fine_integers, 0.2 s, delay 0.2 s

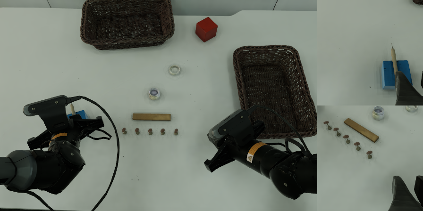R 239 -113 112, 57 45 -69, 62 -79 0, 19. L 268 245 131, 69 26 -68, 35 -94 0, 24. Camera 0 6 751, 45 3 -90, 2 -100 -3
23858,-11345,11180,-25270,-8685,-10823,1912,26799,24512,13060,-27089,-4846,-11843,2367

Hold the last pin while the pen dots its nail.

done
